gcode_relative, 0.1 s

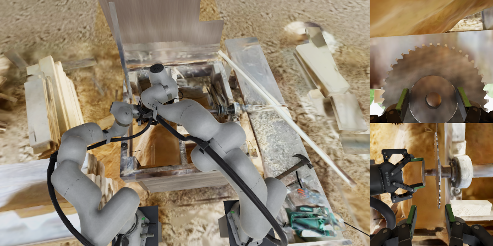R 624 104 173, 4 0 -100, 4 -100 0, 50. L 650 131 4, 2 -86 -51, 100 3 0, 77. Camera -89 15 1230, 49 -3 -87, -7 -100 -1

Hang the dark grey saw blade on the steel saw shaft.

T1 G91 G1 X0.0 Y0.0 Z0.0 A0.0 B0.0 C0.0 S50.5
T2 G91 G1 X0.2 Y-4.6 Z-0.2 A0.0 B0.0 C0.0 S37.7
